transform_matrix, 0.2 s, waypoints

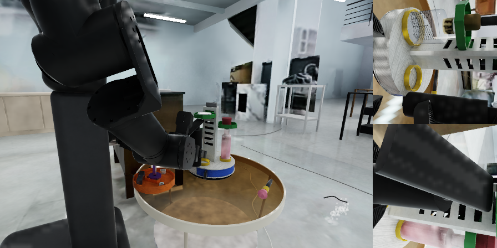R 350 -87 109, 67 64 -38, 69 -72 1, 48. L 315 34 75, 76 -59 -26, -62 -79 -1, 72. Camera -2 -698 377, 44 87 -21, 89 -45 1
right matrix: 0.272 0.690 0.671 0.350 0.267 -0.724 0.636 -0.087 0.925 0.006 -0.381 0.109; gripper: 0.048
left matrix: 0.198 -0.616 0.762 0.315 -0.162 -0.788 -0.594 0.034 0.967 -0.006 -0.256 0.075; gripper: 0.072

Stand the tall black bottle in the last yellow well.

right matrix: 0.274 0.689 0.671 0.355 0.267 -0.725 0.635 -0.085 0.924 0.005 -0.382 0.108; gripper: 0.032
